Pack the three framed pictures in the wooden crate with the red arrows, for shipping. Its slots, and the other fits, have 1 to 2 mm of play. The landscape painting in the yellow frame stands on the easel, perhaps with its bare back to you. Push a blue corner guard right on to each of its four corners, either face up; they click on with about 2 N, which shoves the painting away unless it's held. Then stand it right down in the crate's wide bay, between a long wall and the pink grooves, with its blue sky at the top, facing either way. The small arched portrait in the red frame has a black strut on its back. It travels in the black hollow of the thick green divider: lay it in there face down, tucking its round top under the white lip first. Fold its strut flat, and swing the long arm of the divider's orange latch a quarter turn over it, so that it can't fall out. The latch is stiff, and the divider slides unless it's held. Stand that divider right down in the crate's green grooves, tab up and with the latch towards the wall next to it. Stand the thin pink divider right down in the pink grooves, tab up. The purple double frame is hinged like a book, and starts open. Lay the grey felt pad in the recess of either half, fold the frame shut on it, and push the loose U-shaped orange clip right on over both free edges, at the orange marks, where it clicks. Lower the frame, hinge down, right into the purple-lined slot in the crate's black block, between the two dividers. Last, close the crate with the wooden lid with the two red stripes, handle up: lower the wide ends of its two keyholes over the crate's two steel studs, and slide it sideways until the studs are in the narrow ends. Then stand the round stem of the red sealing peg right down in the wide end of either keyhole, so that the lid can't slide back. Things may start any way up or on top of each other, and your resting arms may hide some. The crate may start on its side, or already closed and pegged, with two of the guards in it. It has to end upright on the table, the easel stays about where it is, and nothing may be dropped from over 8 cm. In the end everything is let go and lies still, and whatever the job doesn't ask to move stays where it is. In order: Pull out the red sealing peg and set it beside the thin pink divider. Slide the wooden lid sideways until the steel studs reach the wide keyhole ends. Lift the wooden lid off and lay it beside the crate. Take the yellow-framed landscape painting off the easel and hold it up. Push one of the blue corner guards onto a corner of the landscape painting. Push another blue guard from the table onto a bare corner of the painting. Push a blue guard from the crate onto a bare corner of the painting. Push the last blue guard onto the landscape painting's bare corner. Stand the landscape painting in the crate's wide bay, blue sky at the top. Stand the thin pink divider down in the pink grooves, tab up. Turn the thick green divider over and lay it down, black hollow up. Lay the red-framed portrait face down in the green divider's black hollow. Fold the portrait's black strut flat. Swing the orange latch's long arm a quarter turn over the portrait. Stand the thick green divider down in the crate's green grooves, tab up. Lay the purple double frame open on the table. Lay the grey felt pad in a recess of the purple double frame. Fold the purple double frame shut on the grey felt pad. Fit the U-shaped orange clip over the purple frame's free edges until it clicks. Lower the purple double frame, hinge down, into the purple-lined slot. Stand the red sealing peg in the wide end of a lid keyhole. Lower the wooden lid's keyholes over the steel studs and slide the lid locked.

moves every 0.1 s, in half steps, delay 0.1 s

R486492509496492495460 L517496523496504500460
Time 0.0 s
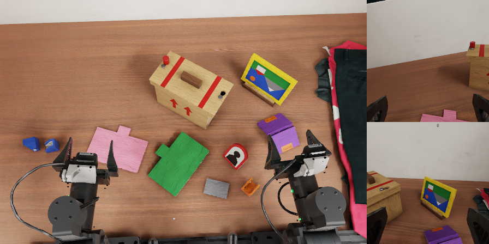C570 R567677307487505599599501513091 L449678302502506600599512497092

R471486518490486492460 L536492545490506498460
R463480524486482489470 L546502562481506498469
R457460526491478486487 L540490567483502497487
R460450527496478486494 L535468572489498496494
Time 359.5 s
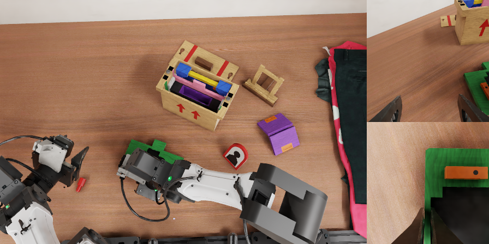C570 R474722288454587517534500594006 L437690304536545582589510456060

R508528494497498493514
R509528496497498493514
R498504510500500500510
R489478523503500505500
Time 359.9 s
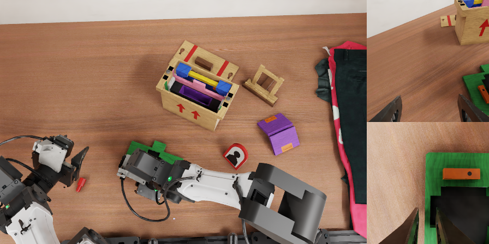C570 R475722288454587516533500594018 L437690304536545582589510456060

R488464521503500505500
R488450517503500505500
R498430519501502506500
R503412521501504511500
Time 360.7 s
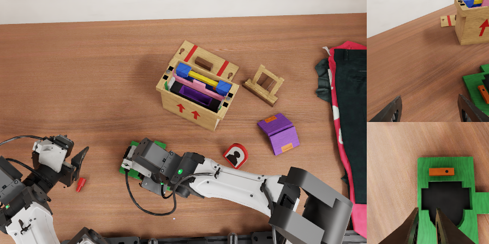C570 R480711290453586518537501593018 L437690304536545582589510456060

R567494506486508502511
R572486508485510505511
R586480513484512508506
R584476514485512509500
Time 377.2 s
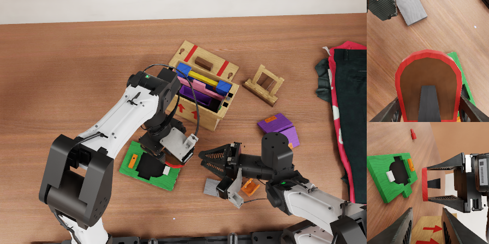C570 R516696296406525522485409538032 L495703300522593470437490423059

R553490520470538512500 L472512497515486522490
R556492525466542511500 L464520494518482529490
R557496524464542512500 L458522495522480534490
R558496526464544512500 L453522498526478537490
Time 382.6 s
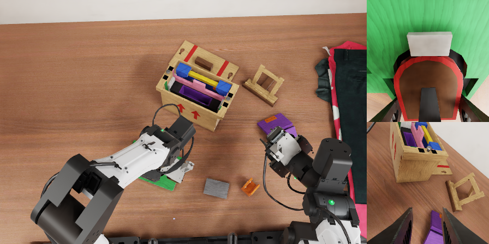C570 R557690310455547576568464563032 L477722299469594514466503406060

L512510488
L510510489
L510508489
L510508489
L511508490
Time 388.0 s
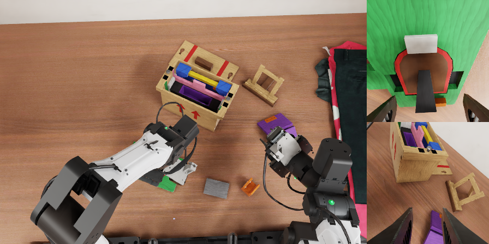C570 R557690310455547576568464563032 L479717297470595509469499405061

L501458522518446483460
L502464519518442481474
R494504501497498499500 L501466522518440481486
R489510501496496500500 L501464522518440481500
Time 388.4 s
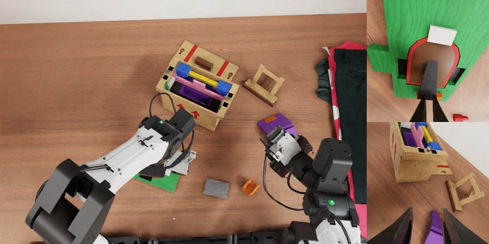C570 R557690310455547576568464563032 L479715297474596505495504400003

R474518497488494503475 L502462523518440481500
R460522494481494507475 L501462522518440481500
R440528490472496511490 L501462522518440483500
R431532490465500514500 L501462522518442483500
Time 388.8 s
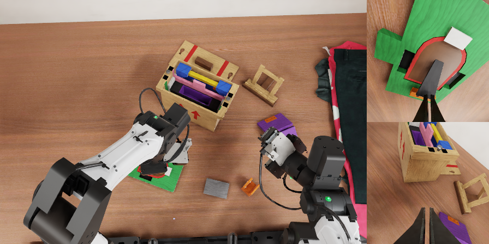C570 R552692309450551570565469569004 L478715298478598501518505402002

R451526494473506513500 L504462522517454485500
R453526498471510513500 L499470516516456486500
R443530496466508513500 L493476508512452488500
R450522497473508513500 L490478507511460490500
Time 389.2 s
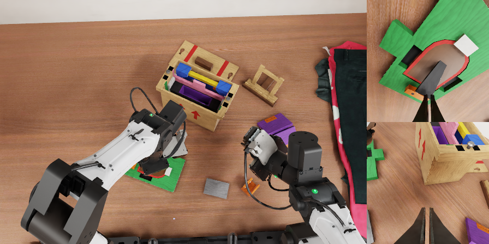C570 R540698306444560557564487576004 L478714298483598499542506409002

R447526496469508514500 L492478506513458490500
R439526493467508515500 L492478506513454490500
R448522493473506513500 L491478504511460490500
R445524490471506513500 L490478507511458490500
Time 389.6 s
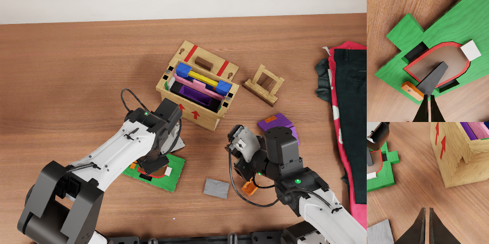C570 R532703305441565548564502577004 L478714297486599498556506417002

R434524491467504515500 L490478507513454490500
R443522491471502513500 L490478507511460490500
R440524488467502515500 L493478508513456490500
R429526484464500517500 L493480508513452490500
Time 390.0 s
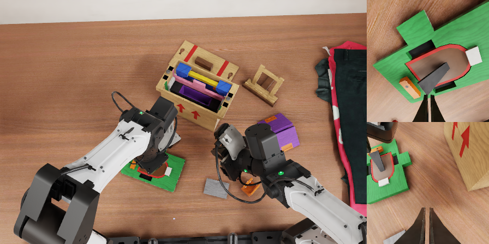C570 R523707304437568538563516576004 L478713297490599497570505429002

R437520483469500514500 L493480508511460490500
R436504494474500516500 L491480509511462490500
R427484509481500520500 L491480509511464490500
R412476519482498524500 L491480509514462491500
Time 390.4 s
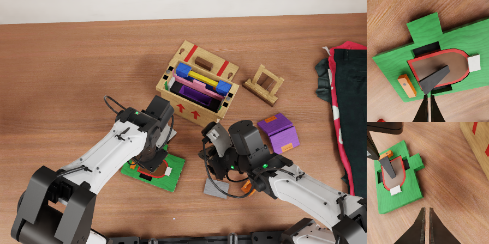C570 R514710303433568528561530573004 L478713297494600497581503442002

R434484509484498518500 L493480508512468492500
R448522487475498512500 L492486506512466492500
R453554471467498509500 L491494509512464492500
R455568466461498507500 L488496508510464493500
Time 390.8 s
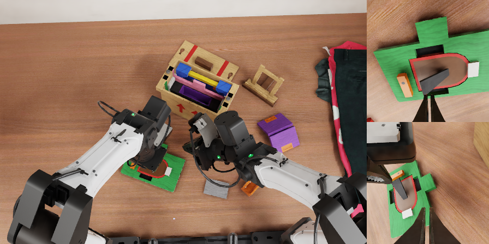C570 R503710306426564522557542570004 L478714297497600499590502456002

R475564465467500504500 L488516503505472496500
R490554469476502505500 L487534501502478499500
R497534475484502503500 L487546500501486502500
R504530470486500498500 L486550498499490503500
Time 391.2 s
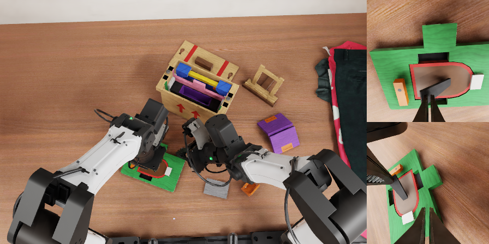C570 R500717305424563516556551565004 L478718298500600500593500464002

R505526469488500497500 L486540498499492503500
R506526471489500496500 L484532499501492502500
R506526471489500496500 L491502513507492501500
R506526471491498495500 L496486524513492499500
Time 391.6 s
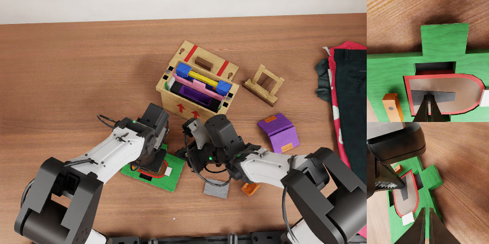C570 R500718304424563515557552564004 L478723298500600499594500465002

R505522478492498497500 L496472524513492499528
R503512488 L495458522513494499528
R501506493 L483450517507494501513
R500502496 L473440517505496502500
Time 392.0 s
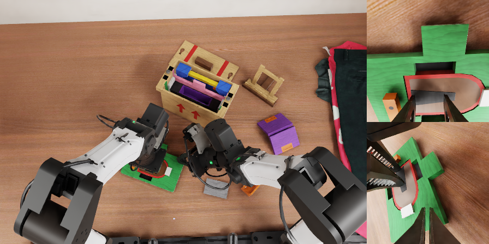C570 R500720301425565513557554562004 L478723297500600498594500465030

L467446524507496501500
L466456527509498500500
L469466523509500500500
L473468523511500499500
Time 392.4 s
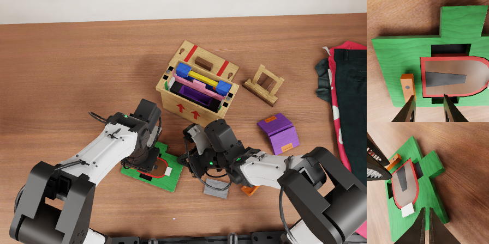C570 R500720301425565512557554562004 L473719296498600493595500467030

L475468523511500499500
L481468522511500499500
L487470530514500498500
L493470538518502496500
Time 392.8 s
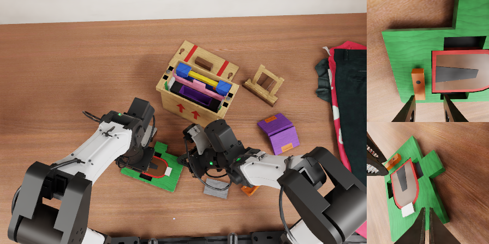C570 R500721301425565512557554562004 L470719296497600491594500467030

L495470542522502496500
L497470541521502497500
L496470535519500498500
L495470531517500499500
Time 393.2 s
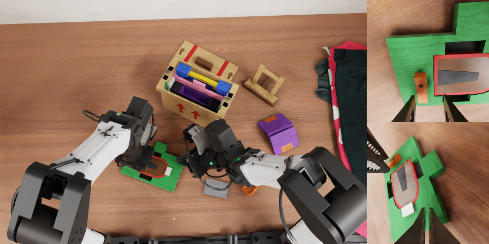C570 R500721301425565512557554562004 L470719297498600493594500465030

L495470531516498497500
L494470529517498499500
L494470529517498499500
L497474526513498499500
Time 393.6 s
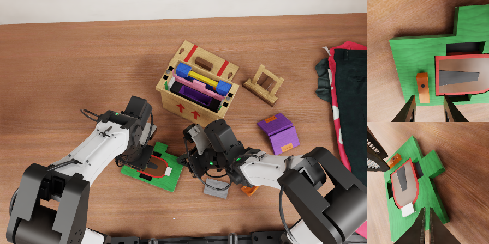C570 R500721301425565512557554562004 L470718298499600496594500465030

L497484517509498500500
L497494508
L496498502
hold
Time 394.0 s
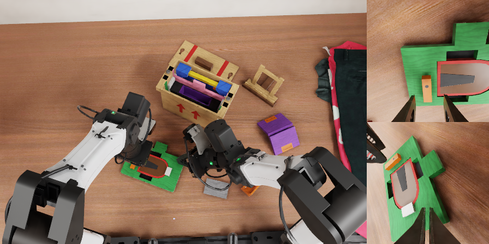C570 R500721301425565512557554562004 L470715301500600500594500465030

hold
hold
hold
hold
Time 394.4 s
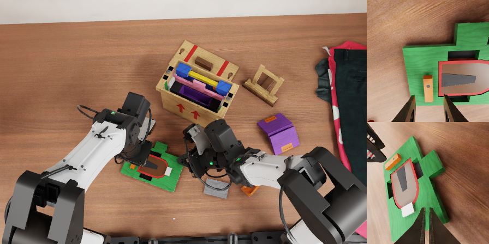C570 R500721301425565512557554562004 L470715301499600501594501465030

L494516483492500502500
L492530468484500503500
R499506498 L489542467484500503500
R497512499502498499500 L488556468484500503500
R498518496 L488564468484498503500
R498518496 L489564466484500503500
R501516497 L491554467484500503500
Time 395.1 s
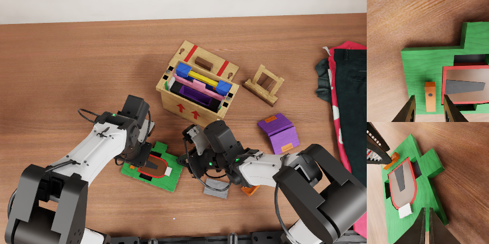C570 R500722301425564512556554562003 L469720301499600500594501466030

R503518497 L491544467486500502500
R505518496 L493534470486500504470
R506518495 L493528470486500504470
R508516494 L489528467487500506490
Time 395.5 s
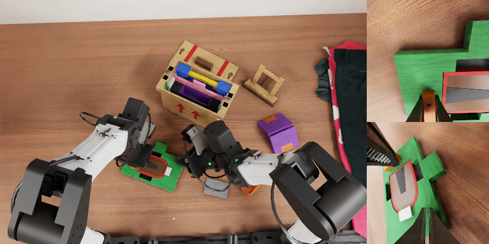C570 R499722301423563512555555563003 L469723301500600500594500466011

R508516494 L489528467486500504490
R508516494497502495500 L489528467486500504490
R508516494 L491522476489500505490
R508516494 L493518481491500504490
R508516494 L495514485493500503490
R508514494 L495510489495500503490
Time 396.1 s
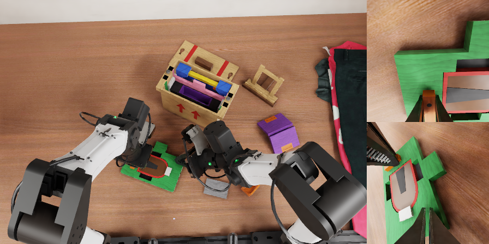C570 R499722301423563513555554564003 L469723301500600500594500466012

R506514495 L497506495496500502490
R506514495 L499504498498500501490
R506514495 L499500503501500502490
R506514493
R508514494
R506514495 L498502501500482500490
R507514492 L498500501500462500490
R506514495 L498502501500428500490
R506514495 L498502501500400500490
R506514495 L498502501500382500490
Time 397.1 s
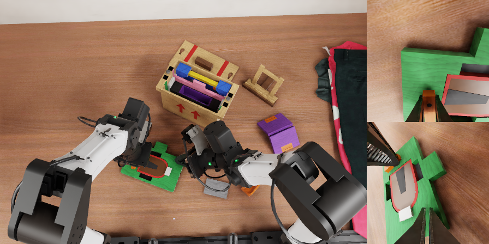C570 R499722301423563513555554564003 L469723301500600500599500484012

R506514495 L498502501500372500490
R508514494 L498502501500366500490
R508514494 L498502501500364500490
R506514495 L498502501500364500490
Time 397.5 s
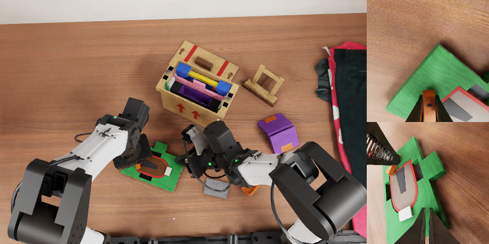C570 R499722301423563513555554564003 L469723301500600500587500550012

R506514495 L498502501500364500490
R506514495 L498502501500382500490
R506514495 L498502501500400500490
R506514495 L498502501498434501490
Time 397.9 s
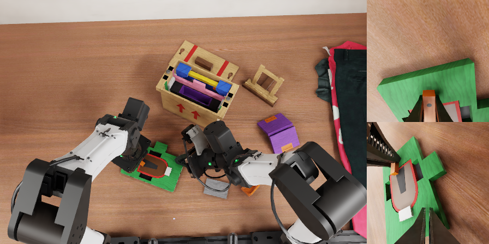C570 R499722301423563513555554564003 L470723301501600500550500586012

R506514495 L498502501499460503490
R506514495 L498502501499478503490
R506514495 L498502501499488503490
R506514495 L498502501499488503490
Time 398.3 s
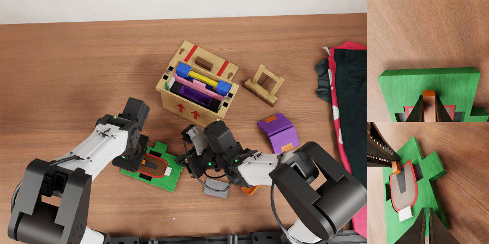C570 R499722301423563513555554564003 L470723301501600500534500594011

R506514495 L498502501499488503490
R506514495 L498502501499488503490
R506514495 L496500502501490502490
R507514492 L496502502501490502490
R506514493 L496502502501490502490
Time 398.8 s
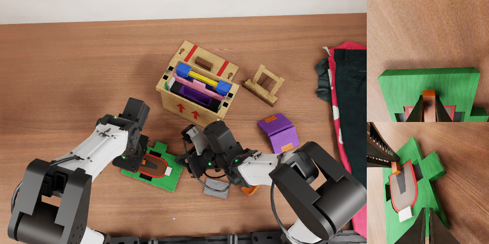C570 R499722301423563513555554564003 L470723301500600500533500594011

R507514492 L496500502501492502490
R507514492 L496502502501492502490
R507514492 L496502502501492502490
R503494512500504500500 L496500502501492502490
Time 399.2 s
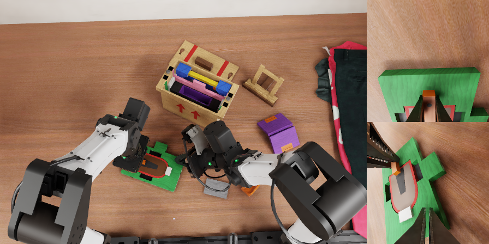C570 R499722301423563513555554564003 L470723301500600500532500595011

R498476529506506504500 L496502502501494502490
R495456531507504506500 L496502502501494502490
R493436532510504507500 L496500502
R492422530510504508500 L495502503
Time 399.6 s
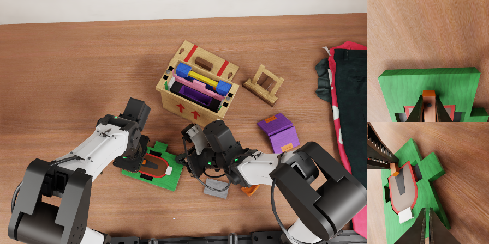C570 R499722301424564513556554563003 L470723301500600500530500595011

R488412532514504511500 L495502503
R481394540512500521529 L496502502
R474380545507496525529 L496502500
R470360545498490534514 L495502498498506501490
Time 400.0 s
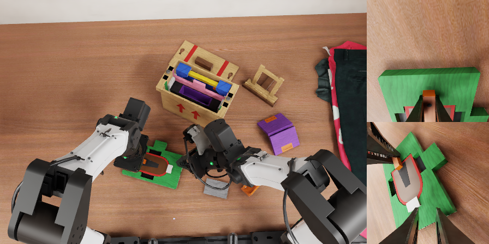C570 R501719300426567509558556559031 L470723301500600500527500596011

R469342543494484540500 L494502496496506502490
R469360538501486539500 L496500495496506502490
R470378531508488536500 L497500495496506502490
R476374524501486535500 L497490495498510501490
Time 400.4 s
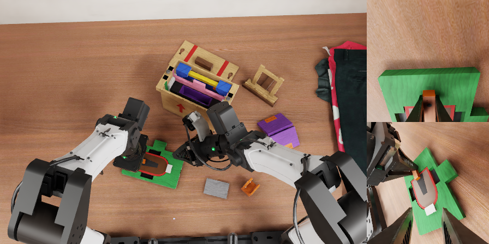C570 R499708303420560500550566556032 L470723301500600500527500596012

R479356525493484536500 L496478495500512500490
R478362534502488537500 L497480497500512500490
R479380530509490533500 L499478498502512499490
R477380522500488533500 L491470491508514494490
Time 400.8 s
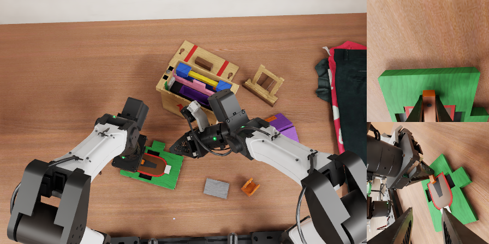C570 R497700304416554491543574551032 L469722301499600499528501596012

R472362526495484537500 L479462479512516492490
R469356534496484539500 L479464470513516490490
R466410507489486529500 L482462466519520484490
R462462480483486521500 L483460468525524482490
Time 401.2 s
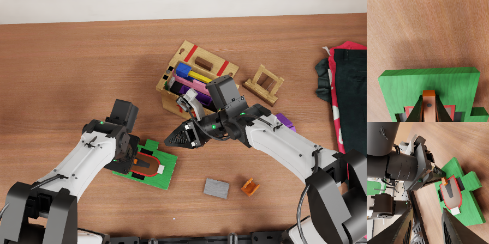C570 R494689305412545483532581549032 L463718299499600507529494595012

R472476482487492515500 L494438477534526478490
R481470487490494511500 L510422489539530475490
R492464497496498511500 L523440492529528478490
R494462501499498512500 L532450483522528481490
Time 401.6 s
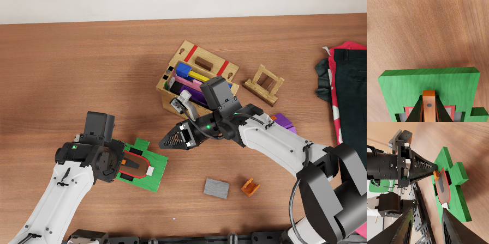C570 R490689303412541477528585544032 L458707298504596527533473590012

R494462501501498511500 L537462474514526483490
R494462501501496511500 L537458474514524483490
R495466503502498510500 L535460480514522483490
R495468504504498509500 L534468482510522484490
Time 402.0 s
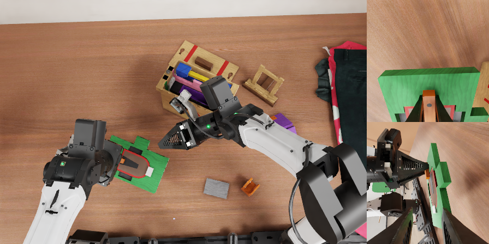C570 R490688302411539476527587542032 L459700297509593537537463585012

R496472506505500506500 L531476486509518485490
R499476507506500504500 L529478487507518486490
R497478508506500504500 L528478485508516488490
R499482507506500504500 L528478485508516488490
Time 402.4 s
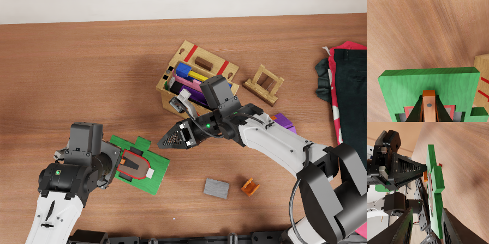C570 R490687303411537475525587542032 L460697296512591540539458582012

R502490504 L530476484509516487490
L530476484509516487490
L530480484507516486490
L530488484503516488490
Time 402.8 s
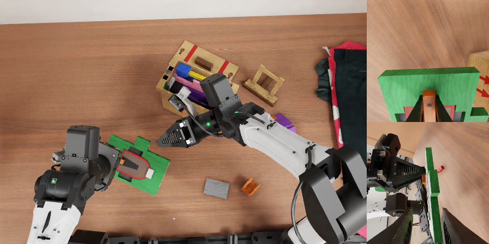C570 R489685303410536475523587543032 L460693295514588545538453580012

L529494487501516488490
L527494487501516488490
L527494487501516488490
L527494487500516491490
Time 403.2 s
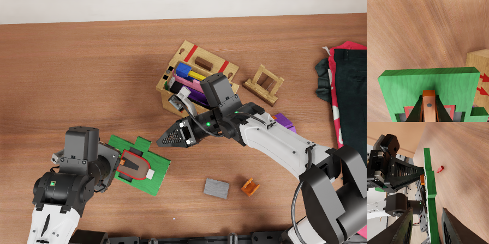C570 R489685303410536475523587543032 L461693295515588545539453579012

L523496492500512491490
L517498494499508494490
L512500497500506496490
L505500497
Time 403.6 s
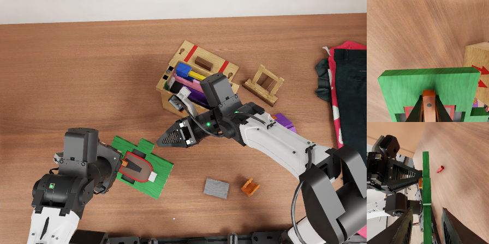C570 R489685303410536475523587544032 L463692294520587545540451577012

L503502497
hold
hold
hold
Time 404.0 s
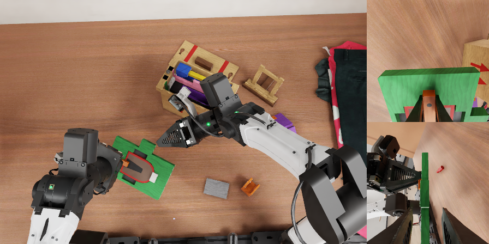C570 R489685303410536475523587544032 L464692294521587545541450577012

hold
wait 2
R486502498
R474504497501500502500
R472506497
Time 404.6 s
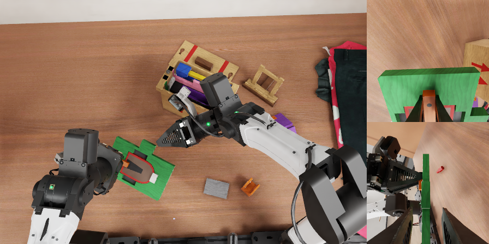C570 R489684303410536476522586545032 L464692293521587545541451577012

R472516493495500498500
R477522493491502495500
R478528495491502495500
R480532496490504493500
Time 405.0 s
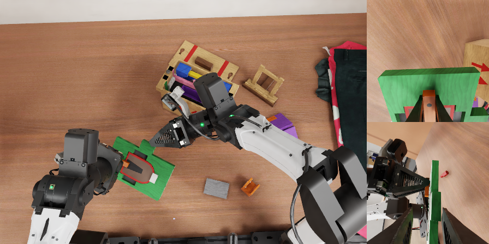C570 R485682302409533476518586548032 L464692293521587545541451577012

R483538497490504492500
R485542496487504491500
R485546496487502491500
R488546497487502491500
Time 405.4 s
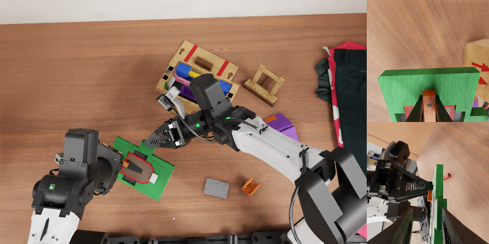C570 R482681302409533476518585549032 L464693293521587544541451577012

R492542497490502492500
R492540497490502492500 L502496504
R494538496490502492500 L502496504
R494538496490502492500 L502496504
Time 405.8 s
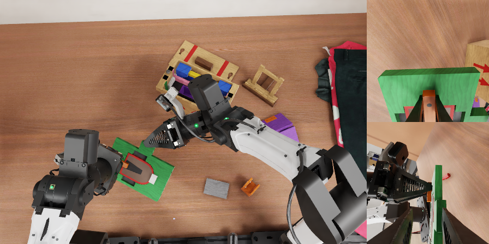C570 R482682302409533476518586548032 L463693293520588544541452577012

R494538496490502493500 L502496504
R496536495492502493500 L503496503
R498530492492500493500 L504496505
R502522490493500494500 L504494505
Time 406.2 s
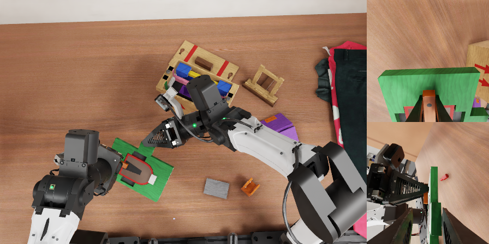C570 R481684303409533477520586547032 L463693293519588544541452578012

R503520492494500496500 L507494506
R503516492496500495500 L506494504
R507502501
R505492506 L496498500
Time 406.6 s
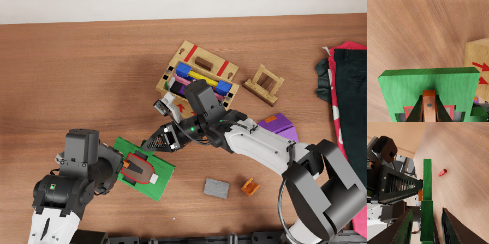C570 R480688301410535475522587543032 L464693293522587544541451577012

R504490505 L496498500
R504490505 L496498502
R503490503 L496498502
R501490502 L496498502
R501490502 L496498502
R501492502 L496498502
R501492502 L498498501
R501492502
R501492502502500504468
R501494502501500502468
